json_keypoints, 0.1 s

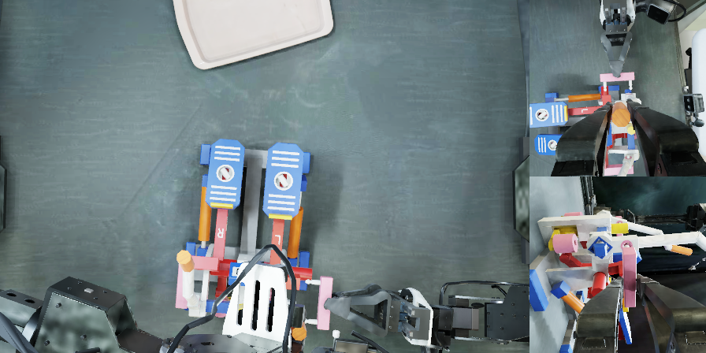R -133 -92 121, 8 100 2, 3 -2 100, 11. L -130 -38 262, -2 -50 -87, -100 8 -3, 13. Camera 3 6 871, 3 -2 -100, 0 -100 2
{"right": {"points": [-141.9, -211.3, 118.3, -133.2, -91.3, 105.2, -132.4, -92.0, 136.0]}, "left": {"points": [-128.1, 22.6, 366.0, -146.6, -36.1, 261.7, -113.6, -38.9, 262.7]}}

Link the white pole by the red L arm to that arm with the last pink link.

{"right": {"points": [-142.7, -209.5, 119.1, -133.9, -89.7, 111.5, -133.4, -90.1, 131.5]}, "left": {"points": [-147.9, 21.1, 367.1, -152.1, -39.0, 262.8, -131.7, -40.5, 264.9]}}
